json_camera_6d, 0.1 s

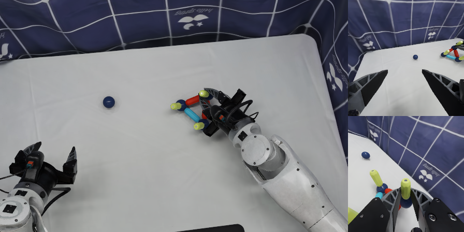R 88 -58 1243, -53 -59 60, 62 -76 -20, 18. L -288 82 1108, 14 -56 82, 98 17 -6, 80. Camera 1229, 0 -35 -94
{"right": {"position": [0.088, -0.058, 1.243], "rotation": [-0.577, -0.268, -0.772, 0.620, -0.759, -0.200], "gripper": 0.018}, "left": {"position": [-0.288, 0.082, 1.108], "rotation": [0.102, -0.811, -0.576, 0.984, 0.166, -0.058], "gripper": 0.080}}

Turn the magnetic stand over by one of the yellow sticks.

{"right": {"position": [0.080, -0.050, 1.233], "rotation": [-0.667, -0.153, -0.730, 0.554, -0.757, -0.347], "gripper": 0.011}, "left": {"position": [-0.288, 0.082, 1.108], "rotation": [0.102, -0.811, -0.576, 0.984, 0.166, -0.058], "gripper": 0.080}}
